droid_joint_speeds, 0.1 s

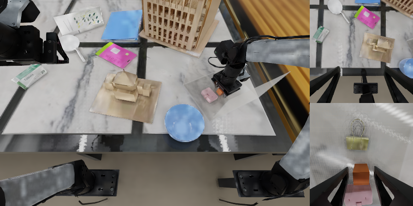R joints 15 118 82 -53 10 79, 376 -235 19, 6 -16 -99, -89 -45 2, 58. L joints 14 77 98 -85 6 10, 270 357 306, 45 -1 -89, 3 -100 2, 98. Camera 2 77 556, 50 0 -87, 0 -100 0

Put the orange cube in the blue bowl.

[0.00, -0.01, -0.02, 0.00, -0.01, 0.00, 0.48, 0.00, 0.00, 0.00, 0.00, 0.00, 0.00, 0.00]
